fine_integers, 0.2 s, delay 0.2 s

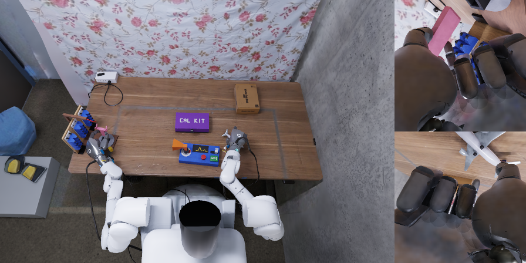R 523 -214 69, 36 -6 -93, -71 63 -32, 38, tips -60 -140 229, -58 -188 232, -21 -142 134, -1 -145 130, 17 -145 120. L 515 531 104, 85 -14 -51, 19 98 6, 23, tips -75 151 214, -76 186 216, -35 150 115, -16 152 116, 7 158 114. Camera -142 16 1306, 49 -2 -87, 0 -100 2
52324,-21391,6873,-11996,25463,-3087,3751,-6004,-14041,22936,-5846,-18768,23170,-2052,-14161,13369,-68,-14475,12994,1725,-14543,11962,51537,53080,10401,2410,20887,-571,2305,-7457,15096,21436,-7585,18617,21603,-3540,14986,11501,-1558,15171,11590,737,15761,11350

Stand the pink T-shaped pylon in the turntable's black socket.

52219,-21468,6705,-11971,25488,-3054,3672,-5999,-14056,22934,-5842,-18757,23169,-2055,-14169,13357,-71,-14481,12985,1722,-14553,11953,50342,53619,9277,1733,20948,-843,0,-7463,15085,21440,-7586,18618,21604,-3540,14986,11501,-1558,15172,11588,734,15772,11338
